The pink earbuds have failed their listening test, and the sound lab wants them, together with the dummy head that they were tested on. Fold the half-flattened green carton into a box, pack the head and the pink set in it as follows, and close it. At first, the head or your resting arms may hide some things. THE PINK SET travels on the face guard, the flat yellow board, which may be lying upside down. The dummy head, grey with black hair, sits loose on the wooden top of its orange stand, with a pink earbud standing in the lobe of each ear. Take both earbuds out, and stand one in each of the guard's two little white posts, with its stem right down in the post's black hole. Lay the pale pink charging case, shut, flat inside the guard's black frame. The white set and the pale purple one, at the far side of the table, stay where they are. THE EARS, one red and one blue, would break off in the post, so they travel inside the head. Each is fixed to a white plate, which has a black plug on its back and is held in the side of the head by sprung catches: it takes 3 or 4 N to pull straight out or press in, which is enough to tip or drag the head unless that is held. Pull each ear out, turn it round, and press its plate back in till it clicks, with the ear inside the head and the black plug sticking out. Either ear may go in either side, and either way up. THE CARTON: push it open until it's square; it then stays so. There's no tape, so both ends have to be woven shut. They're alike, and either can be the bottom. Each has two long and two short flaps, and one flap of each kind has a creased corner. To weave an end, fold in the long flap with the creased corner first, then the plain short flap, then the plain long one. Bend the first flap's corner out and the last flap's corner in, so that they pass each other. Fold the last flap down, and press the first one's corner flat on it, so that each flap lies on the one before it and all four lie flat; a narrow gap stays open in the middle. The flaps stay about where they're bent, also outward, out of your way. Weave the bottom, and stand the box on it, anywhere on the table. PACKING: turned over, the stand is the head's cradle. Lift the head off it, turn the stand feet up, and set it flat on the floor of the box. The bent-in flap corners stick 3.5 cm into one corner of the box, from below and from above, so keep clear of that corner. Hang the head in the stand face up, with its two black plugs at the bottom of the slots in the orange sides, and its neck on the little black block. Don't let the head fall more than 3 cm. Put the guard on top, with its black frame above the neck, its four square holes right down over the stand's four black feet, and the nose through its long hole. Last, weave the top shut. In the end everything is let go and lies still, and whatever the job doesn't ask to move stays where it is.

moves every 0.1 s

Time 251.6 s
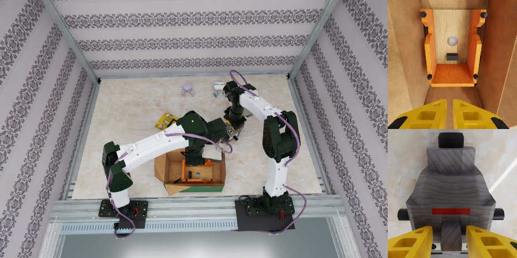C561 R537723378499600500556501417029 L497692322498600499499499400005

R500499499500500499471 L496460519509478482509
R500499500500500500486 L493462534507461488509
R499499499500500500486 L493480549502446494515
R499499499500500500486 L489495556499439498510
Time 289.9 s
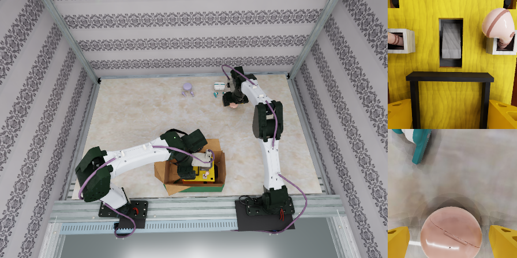C561 R546739420495597524598500520070 L494713322522598499498499400061

L501503500
L501503499
L501505499
L500506499
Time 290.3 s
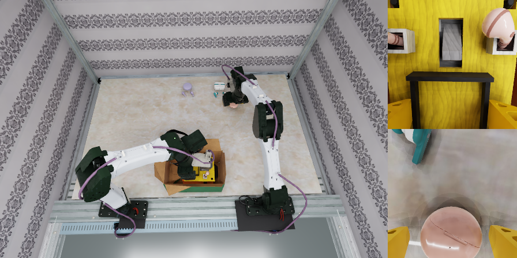C561 R546739420495597524598500520070 L494714322522597499498500400061

L500508499
L500508499
L500506500
L500504499
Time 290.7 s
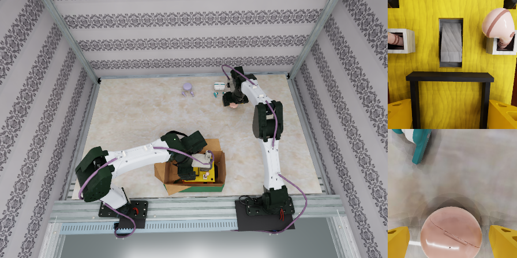C561 R546739420495597524598500520070 L494715322523597500498500400061

L500504499
L500504499
L500504499
L500504499
L499503499
L499503499
L499503499
L499503499
L499503499
L499503499
L499503499
